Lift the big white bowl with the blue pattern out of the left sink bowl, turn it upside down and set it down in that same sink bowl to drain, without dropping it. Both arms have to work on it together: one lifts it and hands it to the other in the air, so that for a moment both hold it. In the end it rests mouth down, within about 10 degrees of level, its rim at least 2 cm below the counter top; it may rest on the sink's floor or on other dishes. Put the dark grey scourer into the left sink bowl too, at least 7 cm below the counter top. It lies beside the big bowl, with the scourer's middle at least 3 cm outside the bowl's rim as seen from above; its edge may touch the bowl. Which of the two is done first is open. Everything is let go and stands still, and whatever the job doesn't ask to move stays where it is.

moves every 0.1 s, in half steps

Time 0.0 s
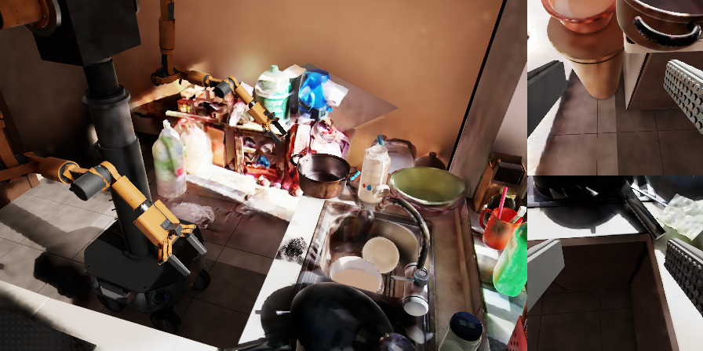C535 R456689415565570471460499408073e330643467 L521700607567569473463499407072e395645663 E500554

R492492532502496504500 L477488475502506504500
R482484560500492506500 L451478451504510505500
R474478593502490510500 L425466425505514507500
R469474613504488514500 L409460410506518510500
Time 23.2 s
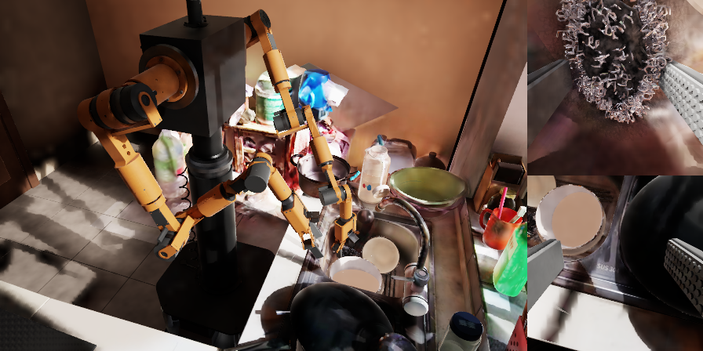C535 R540698440551586496491500400073e440678442 L580774509514599510425517436066e533645552 E500554

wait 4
L499484498
L497468497
L492452496500500500496
L487442498
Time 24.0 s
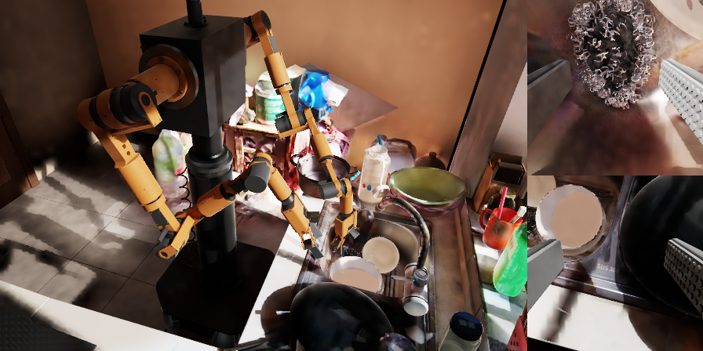C535 R540698440551586496491500400073e440678442 L578765507514599510425517436064e535652562 E500554

L483434489500500500479e485532531
L483432487500500500481e478526514
L480436480492482503477
L485442476485464505490
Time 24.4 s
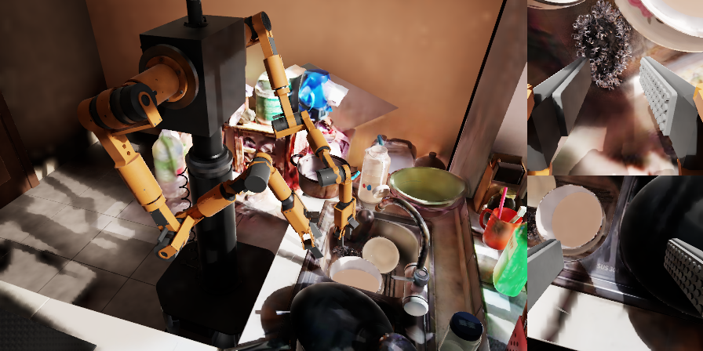C535 R540698439551586496491500400073e440678442 L575750502512599506431513429035e532656566 E500554

L492466477478450510494
L498488484474440511500
L501494485472436512500
L502494482472436512500e493524539
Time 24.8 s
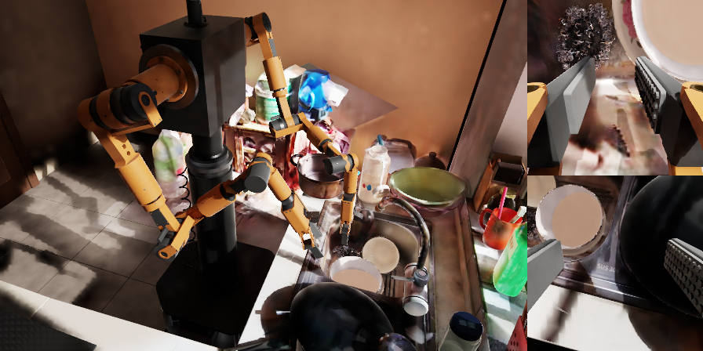C535 R540698439551586496491500400073e440678442 L574746498504599491471492405032e529661571 E500554

L500494483472436510500e490526542
L503492484474436509500
L500496489480450509500
L499498492486466507500
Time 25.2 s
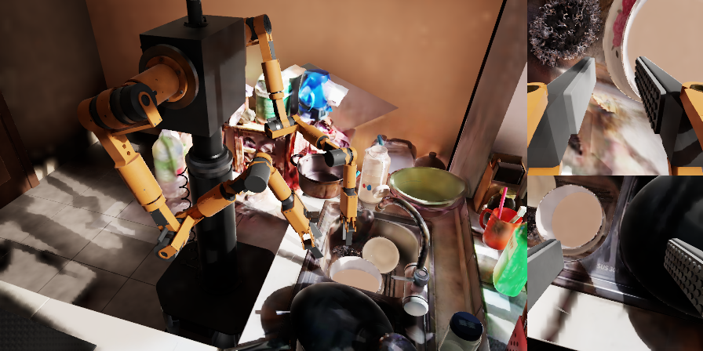C535 R540698439551586496491500400073e440678442 L575745495504597475513475404032e525666578 E500554

L499500496492482503500e498510518
Le509502514
hold
hold
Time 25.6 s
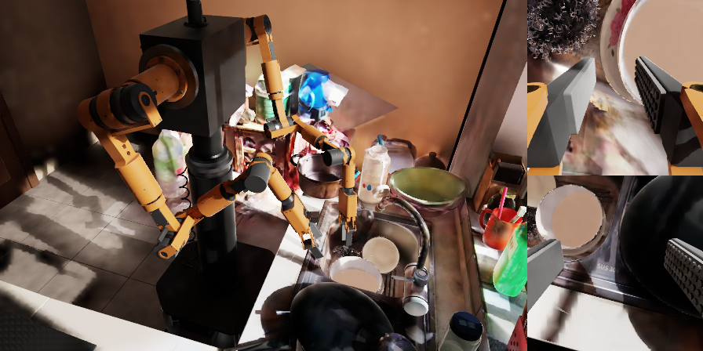C535 R540698439551586496491500400073e440678442 L574745495505596473518473405032e525666579 E500554

hold
L502518493
L502536487
L503552484498502501500
L503562478e522484486
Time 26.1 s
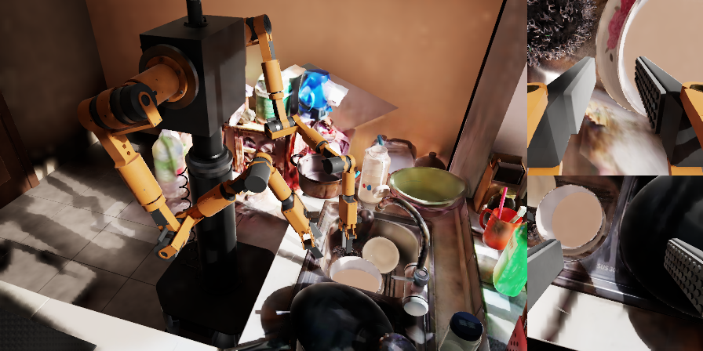C535 R540698440551586496491500400073e440678442 L575754492505596473517472405032e526665577 E500554

L503558478e526480482
L505552483
L503540490
L502526489
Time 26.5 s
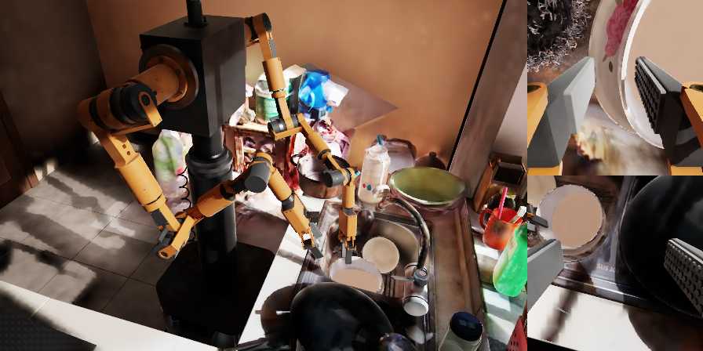C535 R540698440551586496491500400073e440678442 L576763489504596473517472405032e529662573 E500554

L501514496500500500469
L499504498500500500469e511496502
L500502500500500500480e510496505
hold
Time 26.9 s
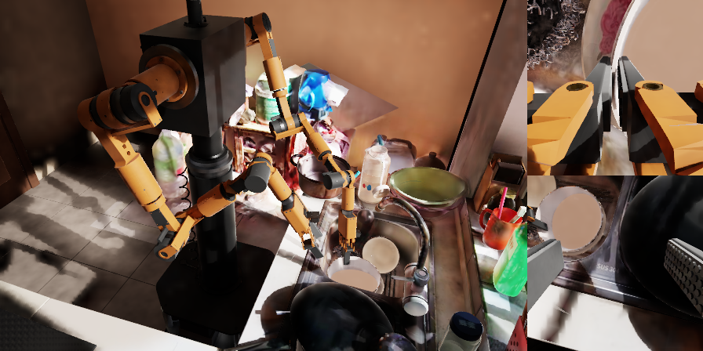C535 R540698440551586496491500400073e440678442 L575765488504596472517472406004e530661572 E500554

hold
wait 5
R500492506516510503500 L500486500
R500484511529520504500 L500472500
R501476515543528508491 L498452501
